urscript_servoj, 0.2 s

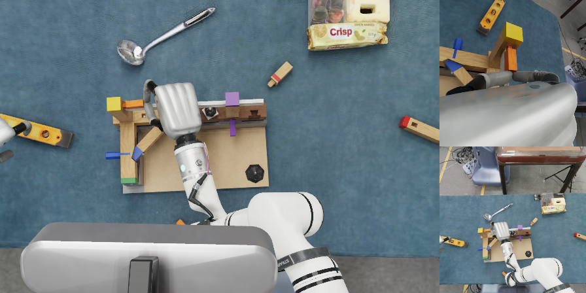R joints 96 -114 7 -74 -10 88 -12, 465 113 194, 27 72 -64, 90 4 43, 0, tips 6 102 106, -9 108 141, -17 78 93, -35 75 87, -51 83 81. L joints -44 -52 26 -70 104 79 -22, 374 367 213, -1 -28 -96, 74 -64 18, 41, tips 0 87 125, 19 123 151, 18 81 75, 34 84 74, 51 87 68. Camera 226 -42 1136, 15 0 -99, 0 -100 0
servoj([1.6759, -1.9877, 0.1189, -1.2997, -0.1686, 1.5275, -0.2112]) # right
rq_move(255) # right
set_thumb([0.006, 0.102, 0.106]) # right
set_index([-0.009, 0.108, 0.141]) # right
set_middle([-0.017, 0.078, 0.093]) # right
set_ring([-0.035, 0.075, 0.087]) # right
set_little([-0.051, 0.083, 0.081]) # right
servoj([-0.7715, -0.8995, 0.4544, -1.2250, 1.8170, 1.3730, -0.3852]) # left
rq_move(151) # left
set_thumb([0.000, 0.087, 0.125]) # left
set_index([0.019, 0.123, 0.151]) # left
set_middle([0.018, 0.081, 0.075]) # left
set_ring([0.034, 0.084, 0.074]) # left
set_little([0.051, 0.087, 0.068]) # left

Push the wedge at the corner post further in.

servoj([1.6723, -1.9775, 0.1158, -1.3080, -0.1735, 1.5167, -0.2067]) # right
rq_move(148) # left
set_thumb([-0.001, 0.087, 0.125]) # left
set_middle([0.018, 0.080, 0.075]) # left
set_ring([0.034, 0.084, 0.073]) # left
